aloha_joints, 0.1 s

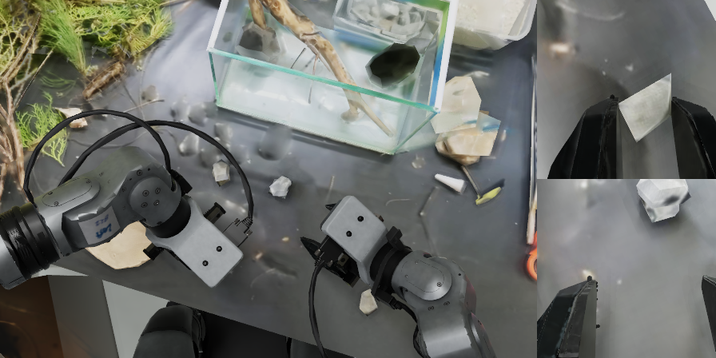R joints 3 -31 9 -42 3 55 41, 213 -94 48, 44 57 -69, 78 -62 -1, 45. L joints -61 53 -72 -8 -12 6 -68, 173 37 38, -40 -41 -82, -73 68 2, 21. Camera 149 7 713, 18 -6 -98, 0 -100 6
[-1.058, 0.918, -1.257, -0.146, -0.201, 0.102, -1.188, 0.26, 0.052, -0.540, 0.154, -0.726, 0.060, 0.964, 0.717, 0.57]

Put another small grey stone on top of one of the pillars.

[-1.070, 0.943, -1.213, -0.127, -0.249, 0.152, -1.171, 0.00, 0.173, -0.508, 0.109, -0.807, 0.058, 0.959, 0.669, 0.58]
